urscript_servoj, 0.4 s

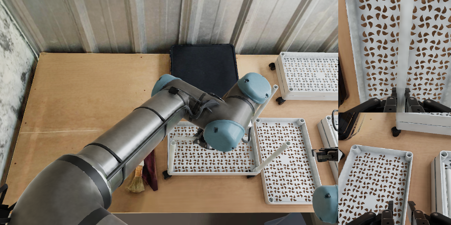R joints -95 -80 -146 -22 97 -191, 378 -439 90, 38 9 -92, 13 -99 -4, 26. L joints -124 -116 -94 -72 105 -122, 439 -66 75, -2 32 -95, -100 4 4, 13. Camera 120 52 878, 46 -3 -89, -3 -100 2
servoj([-1.6629, -1.3952, -2.5527, -0.3834, 1.6940, -3.3267]) # right
rq_move(179) # right
servoj([-2.1620, -2.0203, -1.6428, -1.2516, 1.8304, -2.1360]) # left
rq_move(216) # left

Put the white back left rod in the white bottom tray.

servoj([-1.7347, -1.4975, -2.6323, 0.0222, 1.8503, -3.4594]) # right
rq_move(180) # right
servoj([-2.1875, -2.0717, -1.6359, -1.2441, 1.8733, -2.1615]) # left
rq_move(255) # left
